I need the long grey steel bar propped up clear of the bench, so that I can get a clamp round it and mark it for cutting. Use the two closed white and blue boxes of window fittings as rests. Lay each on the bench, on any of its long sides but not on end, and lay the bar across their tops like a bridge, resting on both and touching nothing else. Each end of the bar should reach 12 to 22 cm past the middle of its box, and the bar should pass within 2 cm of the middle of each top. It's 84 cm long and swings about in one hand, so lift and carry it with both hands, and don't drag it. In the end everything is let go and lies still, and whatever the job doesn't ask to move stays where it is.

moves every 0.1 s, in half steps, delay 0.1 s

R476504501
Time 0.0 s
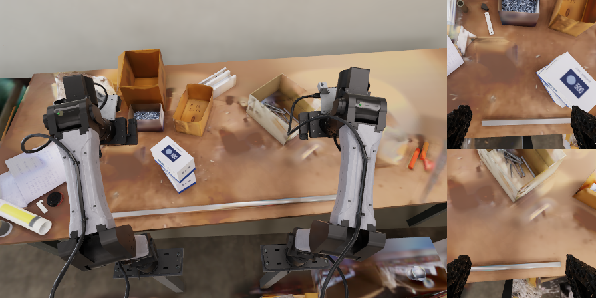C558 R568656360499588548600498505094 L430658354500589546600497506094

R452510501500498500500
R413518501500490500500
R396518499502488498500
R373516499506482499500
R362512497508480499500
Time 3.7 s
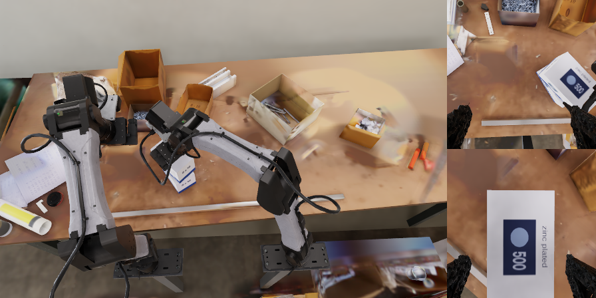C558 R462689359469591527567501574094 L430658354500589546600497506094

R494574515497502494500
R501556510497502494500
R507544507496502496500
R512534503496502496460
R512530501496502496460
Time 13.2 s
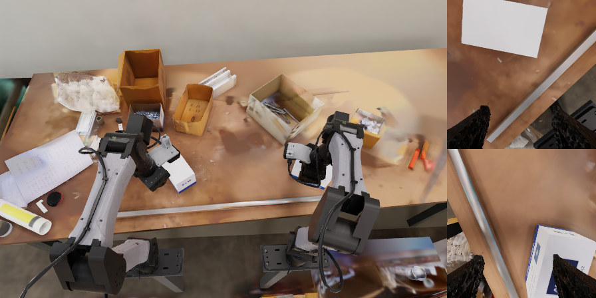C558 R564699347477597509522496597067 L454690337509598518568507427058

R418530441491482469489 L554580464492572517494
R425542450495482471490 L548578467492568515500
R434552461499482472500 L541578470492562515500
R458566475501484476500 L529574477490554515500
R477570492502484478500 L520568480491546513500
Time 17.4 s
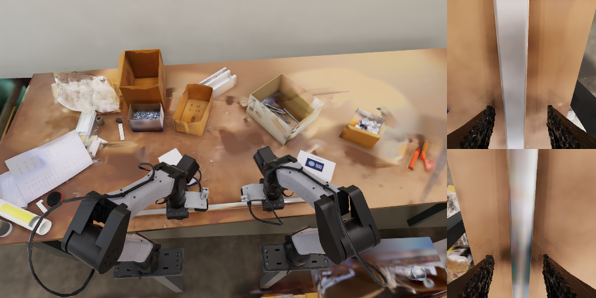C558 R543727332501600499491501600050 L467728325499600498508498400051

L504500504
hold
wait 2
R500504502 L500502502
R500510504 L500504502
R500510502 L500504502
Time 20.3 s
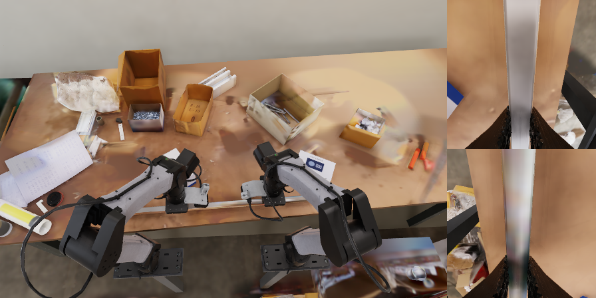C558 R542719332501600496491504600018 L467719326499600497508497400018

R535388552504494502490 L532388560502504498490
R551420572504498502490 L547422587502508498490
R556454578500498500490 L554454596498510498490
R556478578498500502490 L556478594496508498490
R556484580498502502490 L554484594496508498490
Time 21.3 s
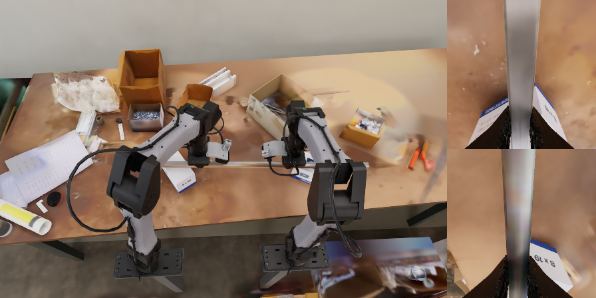C558 R559707358501600498500502600018 L484707360499600499499499400018

R507516513502498502490 L507514509500498498490
R503508506 L504508504
R504506504 L502504500
R504504502 L504504500
R504504502 L506504501
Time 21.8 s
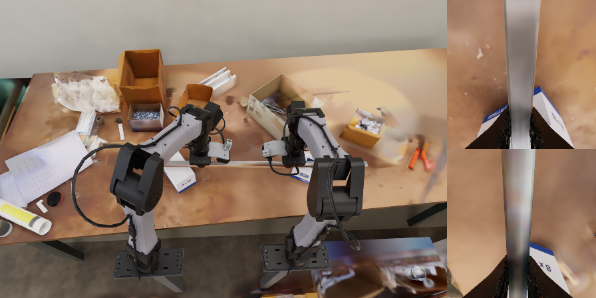C558 R560709360501600499499501600018 L485709361499600500500500400018

R504504502 L506504501
R504502502 L506504501
R504502502 L504502500
R504502502 L504502500
R504502502 L506502501
R504502502 L506502501
R504500502 L504502500
L504502500
L504502498
L504502498
R502500502500498500533 L504502500500498500533
R502500502500498500533 L504502500500498500533
R502498502500500500526 L502500500500498500526
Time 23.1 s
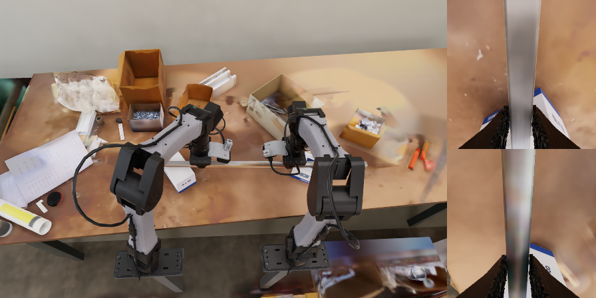C558 R560710361500600499499501600036 L485710361499600499500499400036

R496498500 L498492500
R494496499 L498490498
R494496499 L498490498
R493474487496500500500 L491468489498500504500
R497452476490500499500 L486444478493500505500
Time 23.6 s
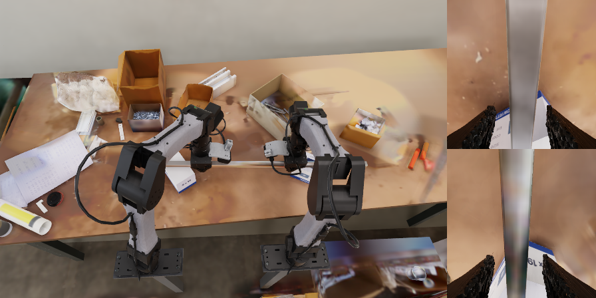C558 R561710361500600499499501600049 L485711361499600498501498400049

R496420477490500499500 L486414478493500505500
R498398478492500499500 L488392483496500504500
R497402486496502500500 L495396491500502502500
R499416490498502500500 L498408496502502500500
R500448482 L495442489
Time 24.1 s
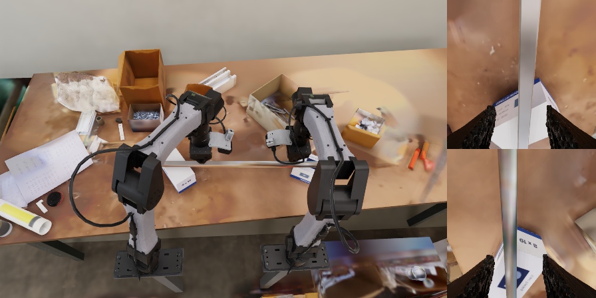C558 R561696363500600502499498600049 L486696363500600500501500400049

R500472478492502499500 L492470485
R499490474490500499500 L490490481494502503500
R498492478492500499500 L492494485496502504500
R500492484 L495494487
R500492484 L495492487
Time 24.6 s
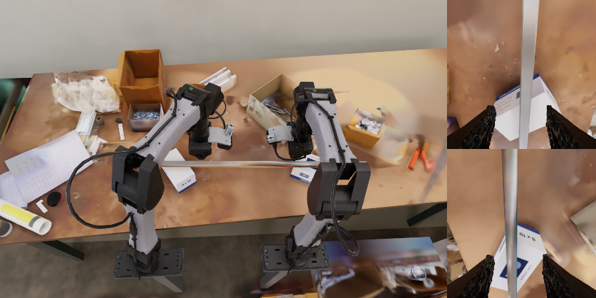C558 R561692363500600501499499600049 L486692363500600501501501400049

R499492488 L495494489
R501492492 L497494494
R500494496 L498494496
R500496498 L500494498
L500494500
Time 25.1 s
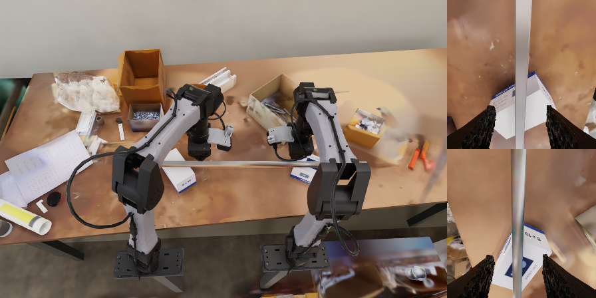C558 R561691361500600498499502600049 L485692361499600498501498400049

L500494502
L500494502
L500494502
L500494502
L498494502
L500494502
L500496502
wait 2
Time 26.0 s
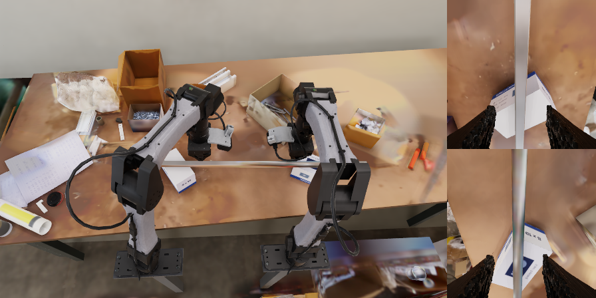C558 R561691361500600498498502600049 L485691361500600499501499400049

hold
hold
hold
hold
hold
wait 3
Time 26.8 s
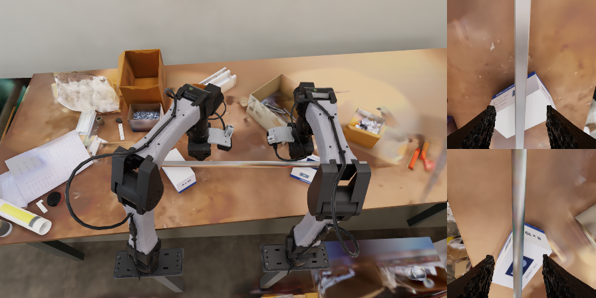C558 R561691361500600499499501600049 L485691361500600499501499400049

hold
hold
hold
hold
hold
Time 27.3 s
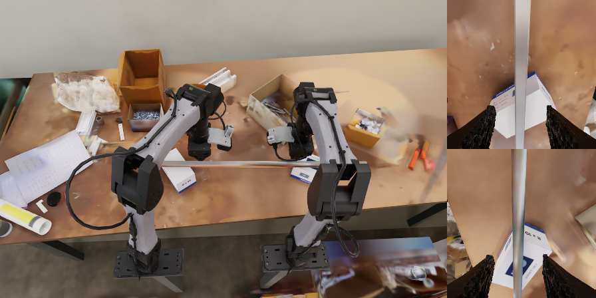C558 R561691361500600499499501600049 L485691361500600499501499400049

done
